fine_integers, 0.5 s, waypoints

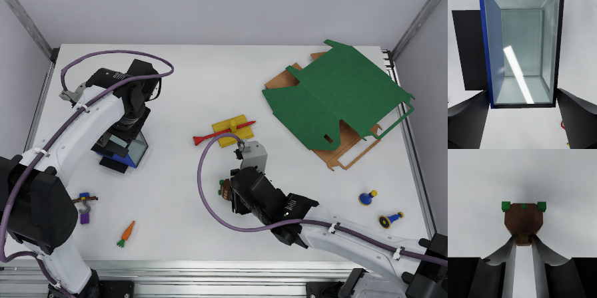R 235 -37 86, 59 37 -72, 29 -93 -24, 20. L 368 238 127, 18 48 -86, 93 -36 -1, 77. Camera 1 -7 860, 42 0 -91, 1 -100 0
23459,-3740,8553,-26284,-2816,-9610,2003,36808,23775,12682,-22846,-15579,-6271,7679

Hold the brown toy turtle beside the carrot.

23139,-7441,8943,-27712,1993,-5192,0,37724,23497,14166,-23059,-15257,-6875,3569
